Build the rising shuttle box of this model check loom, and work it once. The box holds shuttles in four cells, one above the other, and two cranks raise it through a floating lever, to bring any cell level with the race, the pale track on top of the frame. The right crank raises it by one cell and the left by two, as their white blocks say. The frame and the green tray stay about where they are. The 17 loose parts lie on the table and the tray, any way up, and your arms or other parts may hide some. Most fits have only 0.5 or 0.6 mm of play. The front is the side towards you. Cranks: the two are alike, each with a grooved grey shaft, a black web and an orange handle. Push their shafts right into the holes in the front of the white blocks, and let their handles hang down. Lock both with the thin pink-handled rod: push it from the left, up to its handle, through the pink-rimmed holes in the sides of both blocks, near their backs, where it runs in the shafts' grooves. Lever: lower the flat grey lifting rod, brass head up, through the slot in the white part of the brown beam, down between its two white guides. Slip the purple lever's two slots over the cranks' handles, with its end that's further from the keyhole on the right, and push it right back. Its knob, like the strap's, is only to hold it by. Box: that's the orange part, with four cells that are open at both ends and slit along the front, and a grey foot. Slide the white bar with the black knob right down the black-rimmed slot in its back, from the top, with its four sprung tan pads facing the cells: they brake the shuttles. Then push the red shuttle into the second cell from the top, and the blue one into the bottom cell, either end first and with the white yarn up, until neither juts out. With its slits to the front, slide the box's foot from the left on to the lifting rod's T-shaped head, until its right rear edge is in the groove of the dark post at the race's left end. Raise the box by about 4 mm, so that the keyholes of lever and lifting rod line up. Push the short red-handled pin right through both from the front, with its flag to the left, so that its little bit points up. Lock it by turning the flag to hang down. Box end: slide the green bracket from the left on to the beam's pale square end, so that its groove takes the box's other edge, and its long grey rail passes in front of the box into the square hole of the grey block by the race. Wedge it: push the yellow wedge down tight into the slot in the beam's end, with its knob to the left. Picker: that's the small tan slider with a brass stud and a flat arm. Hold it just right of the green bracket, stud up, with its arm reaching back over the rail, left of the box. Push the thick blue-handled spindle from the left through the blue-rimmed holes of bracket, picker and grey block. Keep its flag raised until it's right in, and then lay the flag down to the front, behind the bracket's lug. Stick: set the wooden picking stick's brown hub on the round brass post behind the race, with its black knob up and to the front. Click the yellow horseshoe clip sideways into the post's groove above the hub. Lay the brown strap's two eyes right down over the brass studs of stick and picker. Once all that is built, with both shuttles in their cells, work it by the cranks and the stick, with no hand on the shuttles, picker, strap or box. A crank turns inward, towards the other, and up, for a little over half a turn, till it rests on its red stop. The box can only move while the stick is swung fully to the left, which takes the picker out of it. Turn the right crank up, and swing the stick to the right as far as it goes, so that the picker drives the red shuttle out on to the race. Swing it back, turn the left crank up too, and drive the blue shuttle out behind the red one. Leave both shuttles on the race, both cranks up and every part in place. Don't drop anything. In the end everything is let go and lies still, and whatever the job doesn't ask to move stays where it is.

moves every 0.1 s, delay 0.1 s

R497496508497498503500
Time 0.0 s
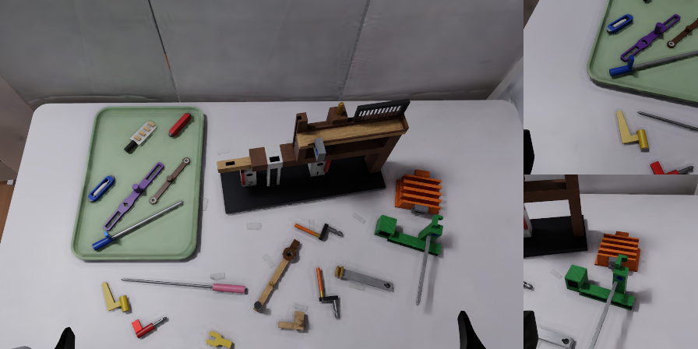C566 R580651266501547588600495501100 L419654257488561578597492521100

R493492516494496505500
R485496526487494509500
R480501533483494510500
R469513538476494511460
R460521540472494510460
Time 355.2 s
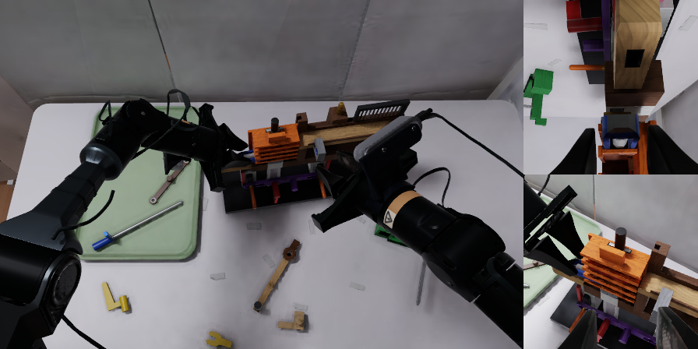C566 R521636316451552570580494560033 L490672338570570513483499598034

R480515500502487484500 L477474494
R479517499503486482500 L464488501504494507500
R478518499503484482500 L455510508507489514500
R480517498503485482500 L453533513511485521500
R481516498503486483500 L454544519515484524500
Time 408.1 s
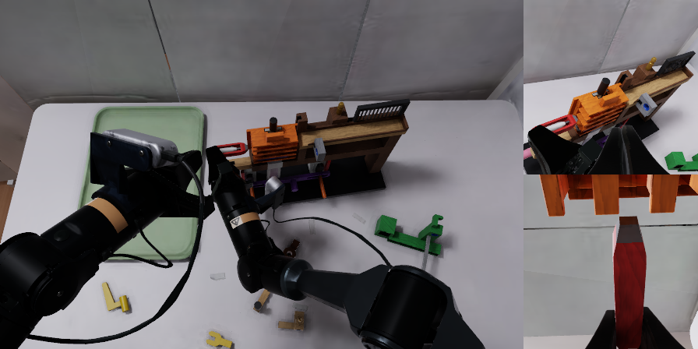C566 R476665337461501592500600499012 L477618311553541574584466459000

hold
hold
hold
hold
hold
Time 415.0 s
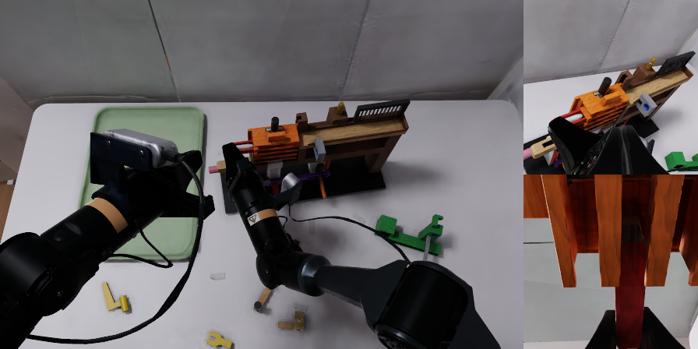C566 R484664338461501592499600499012 L477618311553541574584466459000

R509501500
R509501500
R509502499
R509501499
R506501499
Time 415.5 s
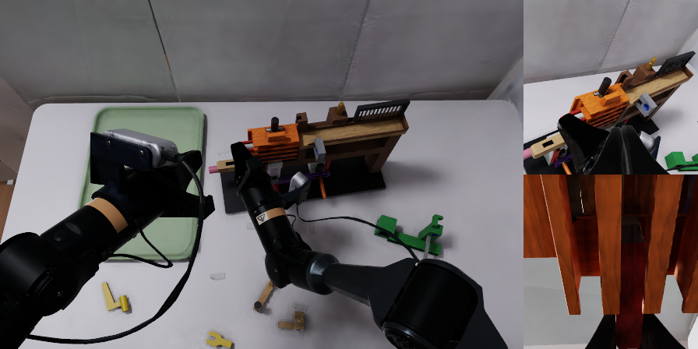C566 R488665339461501592499600498012 L477618311553541574584466459000

R502501498
R500501498
R500501498
R500501498
R500501498
R500501498
hold
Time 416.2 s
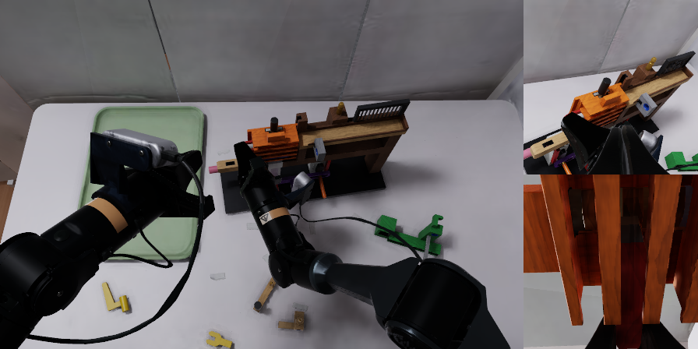C566 R489665339461501592499600499012 L477618311553541574584466459000

hold
hold
hold
R499500499500500500522
R499501500500500500522
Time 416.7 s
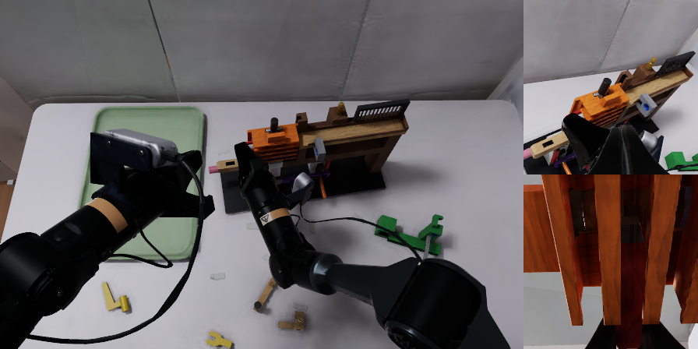C566 R489665339461500592499600499016 L477618311553541574584466459000

R500501500500500499512
hold
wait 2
R502503484499500500500
R504504467
R488494458498489498500
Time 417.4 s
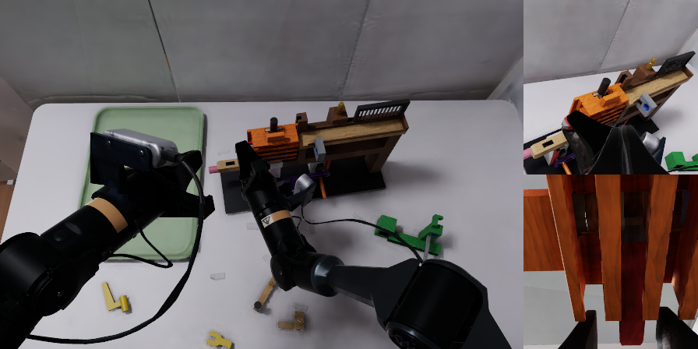C566 R490665337461500592500600500032 L477618311553541574584466459000

R471483457498479496500
R464475460499471493500
R462474460501467489500
R469480459503468484500 L497506512505500506500
R478485459504470480500 L494513524510499511500
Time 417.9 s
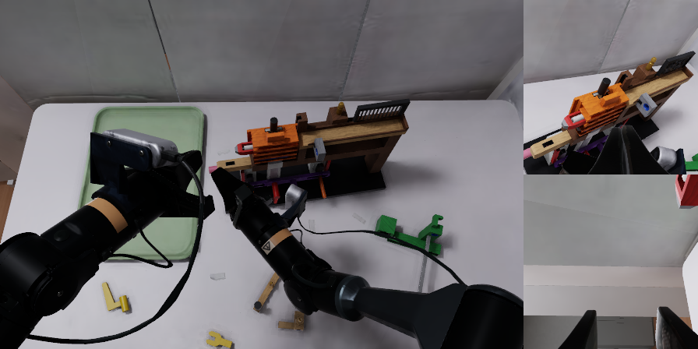C566 R479655319434504575508600502032 L477618311553541574584466459000

R491492462506474475500 L491518535516500518500
R501497465508478472500 L489523540520501524500
R513502473511483470500 L488525540522502527500
R522505479512486468500 L488525538523504529500
R532506489514492467500 L489526535522506529500
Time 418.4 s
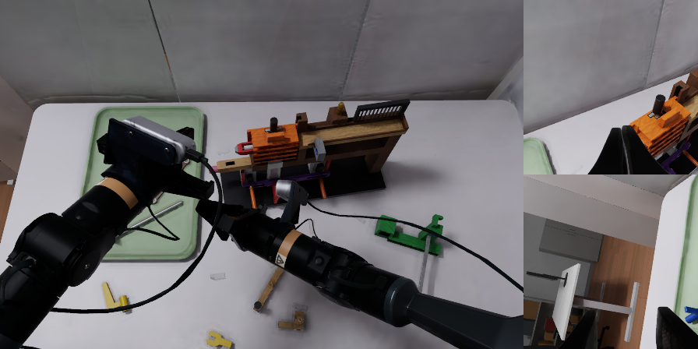C566 R477650304416522549537590523032 L473625324543536583589499454000

R540506496516496467500 L491527533521507530500
R547503506518500468500 L493530528520509529500
R552500513520503468500 L495531525520510529500
R557494519522507469500 L497534520519512529500
R561489522523510470500 L499535517519513529500
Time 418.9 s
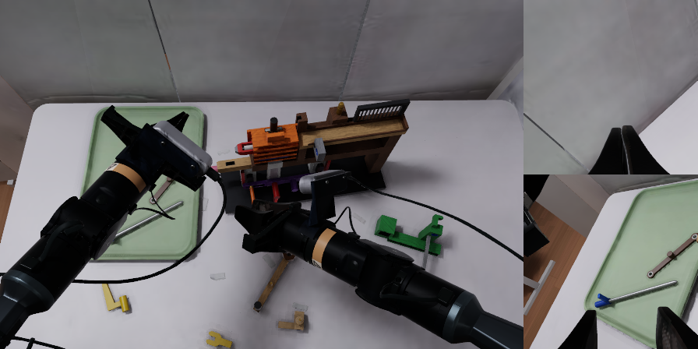C566 R494648304427542554567558546032 L468636336539529587574547452000

R558485522521512475500 L502538512518515528500
R555481522519513479500 L504540508518517527500
R536488516512510487500 L507542501518519526500
R520495509505506494500 L509543496517520525500
R509501505501504497500 L512542490516521522500
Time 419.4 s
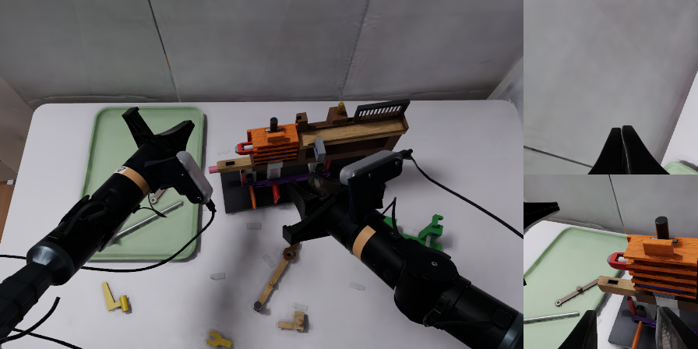C566 R512641312446542573584523550032 L468651341547525585537581455000

R506502503500503499500 L513540487515521519500
R505502503 L518533487513518514500
R505502503 L523526488510515510500
R504501503 L525516492506509505500
R504501503 L527510494502505502500
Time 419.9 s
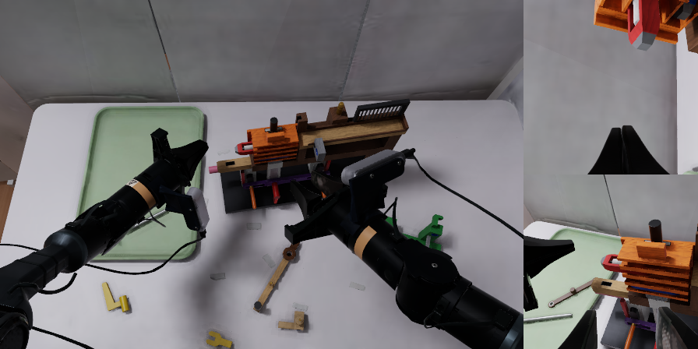C566 R513641312447542573584521549032 L473664338561523576507594466000

R504501503 L519505496
R504501503 L509502499
R504501503 L503504500
R504501503 L501505500
R504501503 L501505499
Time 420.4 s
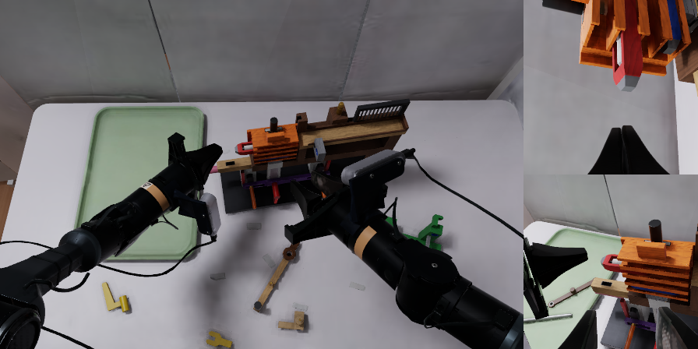C566 R513641312447542573584521549032 L479665337563522574505595468000

R504501502 L502504499
R504501502 L502504499
R504501502 L502505499
R503501502 L502504499
R503501502 L502504499
R504501502 L502505499
R503501502 L502505499
R503501502 L502504499
R503501502 L502504499
R503501502 L502505499
R503501502 L508506498
R503501502 L513507497500500498500
R503501502 L516507498
R502500501 L516506499
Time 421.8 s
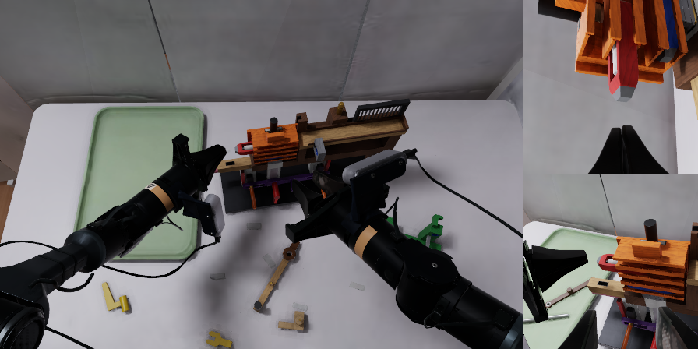C566 R513641312448542574585521548032 L481666337563522574505595468000

L515503500
L515501501
L514502502
L514504501
L514505501
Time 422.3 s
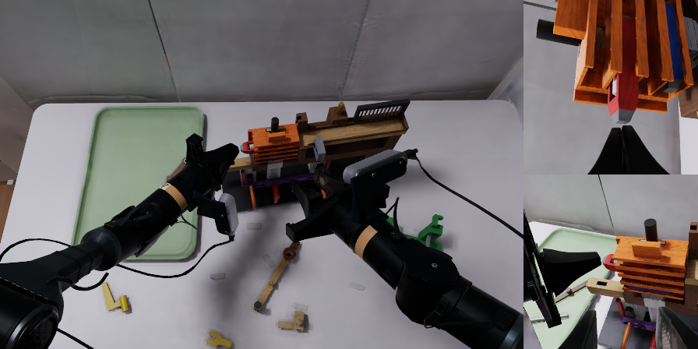C566 R514641312448543574585521548032 L486666338563519575507595470000

L515505500
L517505500
L519505500
L514506500
L509506499
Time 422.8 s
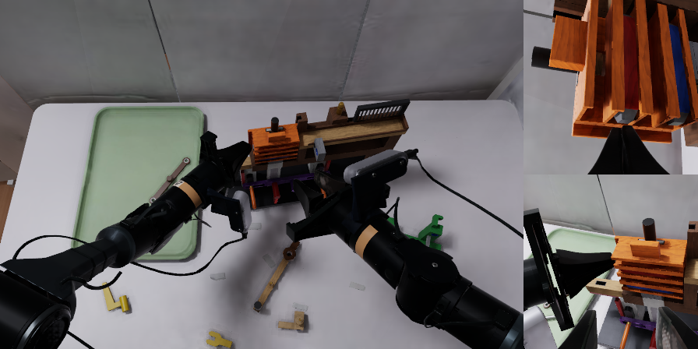C566 R514642313448543574586521547032 L492666339563520575507595469000

L502506499
L500505498
L500505498
L500505498
L500505498
L500505498
L500505498
L500505498
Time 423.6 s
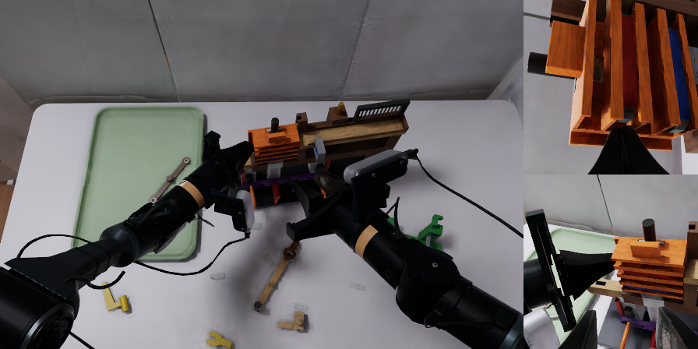C566 R514641313448543574586521547032 L493666339563520575506595469000

L500504498
L500504498
L500505498
L500505498
L500504498
L500504499
L500504498
L500504498
L494505496
L489505493
L488507491
L488510491
L492510494
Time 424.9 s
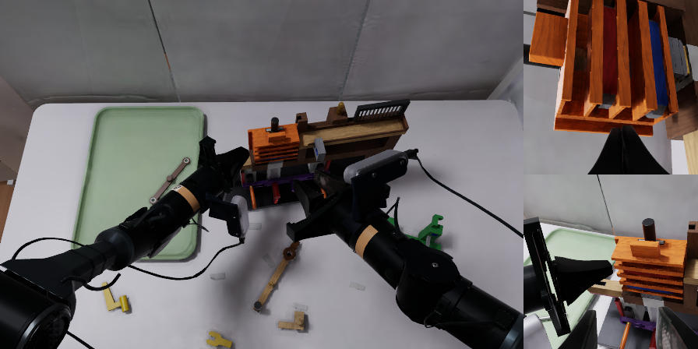C566 R514641313448543574586521547032 L490669337563522574505594467000

L495510496
L498513499
L500515500
L504512504
L507508508
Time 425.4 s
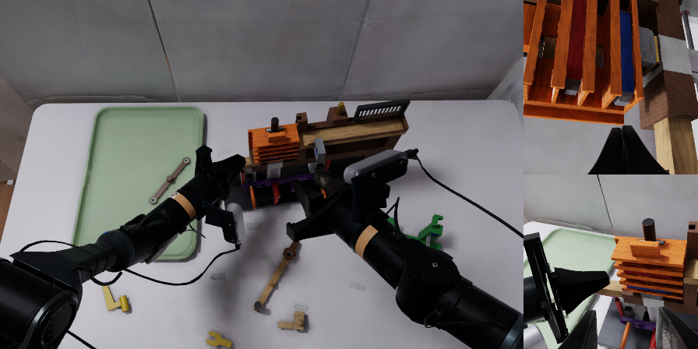C566 R514641313448543574586521547032 L489674336564522574506594467000

L505502508
L504497505
L503497502
L503498501
L502498501
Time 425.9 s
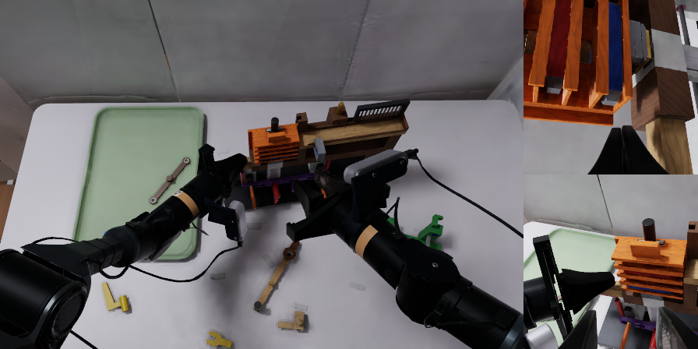C566 R514641313448543574586521547032 L489676338564522574506594467000

L502498501
L502498501
L502498501
L502498501
L502498501
L502498501
L501498500
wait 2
L503492502501499499500
L505485503501499498500
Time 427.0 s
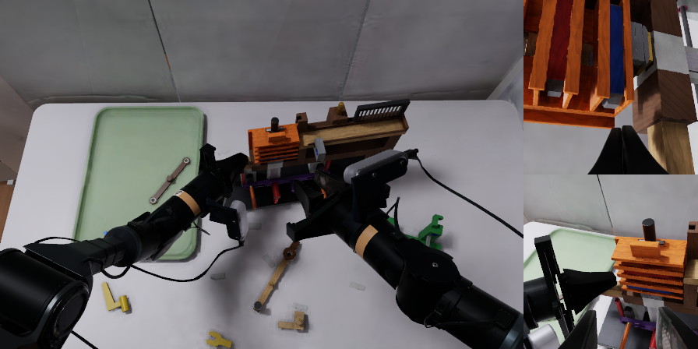C566 R514641313448543574586521547032 L490675338563521574506594468000

L506490503
L506499502499500501500
L507503502
L508504502
L508503500
